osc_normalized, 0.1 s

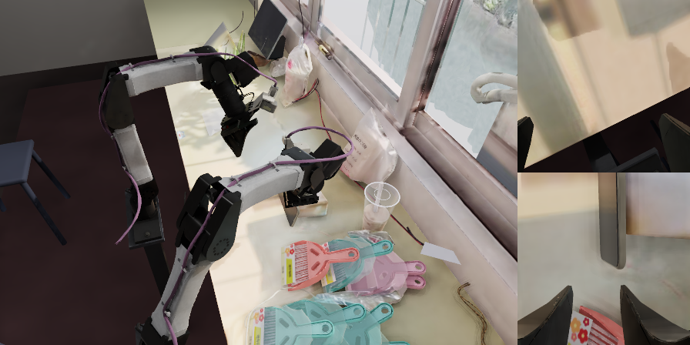R 397 47 127, 4 66 -75, 100 -9 -2, 33. L 299 219 206, 35 -38 -86, -32 -91 27, 86. Camera 107 -616 903, 20 70 -68, 96 -29 -1

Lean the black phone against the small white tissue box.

[-0.015, -0.003, -0.010, -0.008, -0.002, 0.002, 0.21, 0.000, 0.000, 0.000, 0.000, 0.000, 0.000, -1.00]
